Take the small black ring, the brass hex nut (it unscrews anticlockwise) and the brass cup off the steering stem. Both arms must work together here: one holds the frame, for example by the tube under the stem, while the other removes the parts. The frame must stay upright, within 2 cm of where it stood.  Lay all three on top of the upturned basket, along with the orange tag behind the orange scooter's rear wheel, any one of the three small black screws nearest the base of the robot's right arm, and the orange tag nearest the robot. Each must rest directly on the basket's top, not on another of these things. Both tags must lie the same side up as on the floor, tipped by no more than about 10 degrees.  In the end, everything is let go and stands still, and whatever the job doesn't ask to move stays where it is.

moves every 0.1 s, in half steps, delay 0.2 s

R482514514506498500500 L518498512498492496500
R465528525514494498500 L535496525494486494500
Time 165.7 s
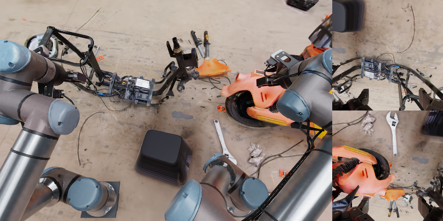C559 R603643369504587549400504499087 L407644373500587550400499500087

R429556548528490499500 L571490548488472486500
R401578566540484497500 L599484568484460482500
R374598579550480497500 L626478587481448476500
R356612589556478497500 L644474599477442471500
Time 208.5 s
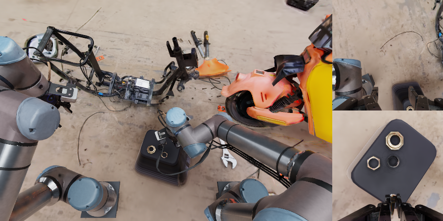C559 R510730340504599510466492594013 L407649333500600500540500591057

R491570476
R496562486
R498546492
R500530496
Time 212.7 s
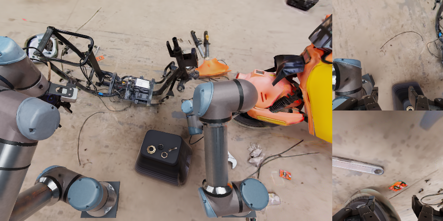C559 R584774415566568532457498590069 L407649333500600500540500591057

R592612602507548474500
R568582578504560480500
R551556559502566482500
R535534543502564486500
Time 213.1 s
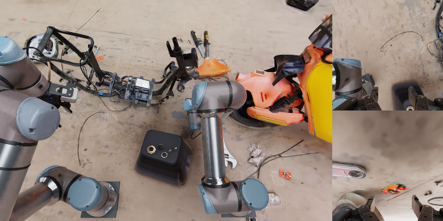C559 R597789428577559523471500596069 L407649333500600500540500591057

R525518531500560488500
R518510520500548490500
R514504512500538492500
R510502506500524494500
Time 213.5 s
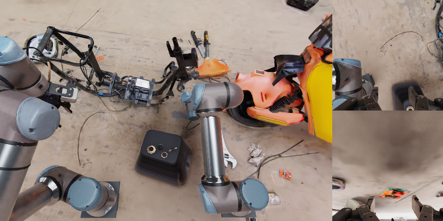C559 R600793434584555502497500600069 L407649333500600500540500591057

R506502504500514496500
R504502502500508498500
R504502500
hold
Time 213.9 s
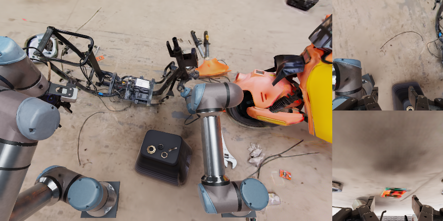C559 R601793434585553495506501600069 L407649333500600500540500591057

hold
hold
hold
hold
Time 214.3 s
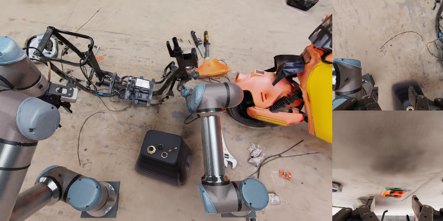C559 R602793434585553493508500600069 L407649333500600500540500591057

hold
hold
hold
hold
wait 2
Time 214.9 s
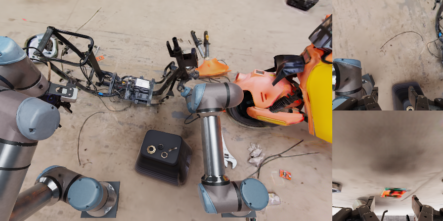C559 R602793434585553493508500600069 L407649333500600500540500591057

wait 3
R514510504
R528518507
R538526505
R546530503
R538526503
R530520503
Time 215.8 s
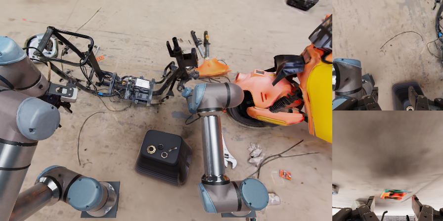C559 R604795435585553493507501600069 L407649333500600500540500591057

R520512502
R512508502
R508504502500502500460
R504502502500502500460
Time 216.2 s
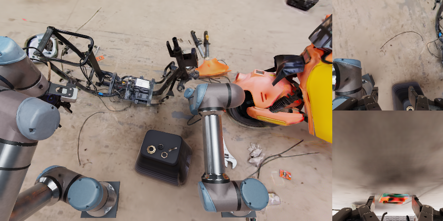C559 R608798435585553493507501600069 L407649333500600500540500591057

R502502500500502500460
R502502500
R488494500500500500460
R472486499500500500460
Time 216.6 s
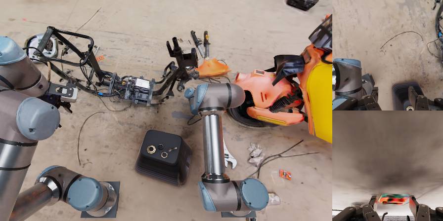C559 R608798435585553493508501600049 L407649333500600500540500591057

R456476497500500500460
R442468499500500500460
R452468501
R464476501
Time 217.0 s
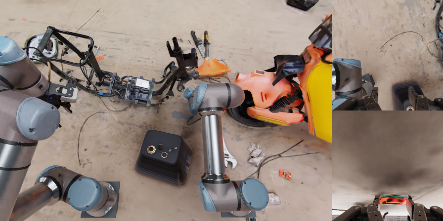C559 R605797434585553492509501600049 L407649333500600500540500591057

R478482502
R486488502
R492490502
R494492502
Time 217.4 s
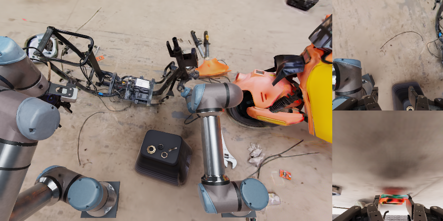C559 R602795434585553492509501600049 L407649333500600500540500591057

R496494502
R498496500
hold
hold
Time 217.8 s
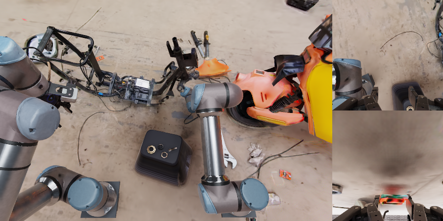C559 R601794434585553492509501600049 L407649333500600500540500591057

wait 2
R498502502500490500490
R494502502500480500490
R486498502500464500490
R480496502500450500490
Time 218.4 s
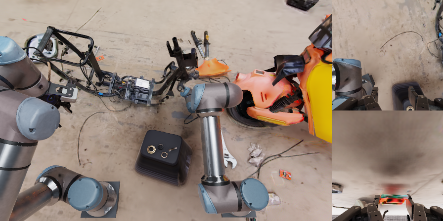C559 R601794434585553494507500600049 L407649333500600500540500591057

R476494499500446500490
R472492495500444500490
R458476487500444498490
R446462479500444498490
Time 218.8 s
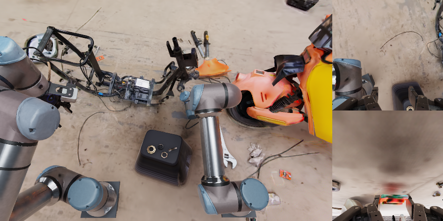C559 R598793435584553511487500599049 L407649333500600500540500591057

R423426452500460498490
R404394430500476498490
R390364410500498500490
R384350393500514500490
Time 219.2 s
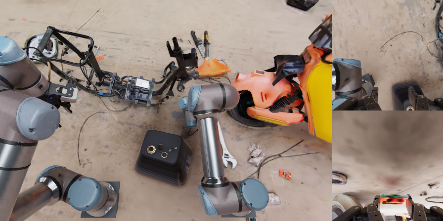C559 R592789432580553527468500595049 L407649333500600500540500591057

R381346381500528500490
R379344373500538498490
R375348369500542498490
R371348365500546498490
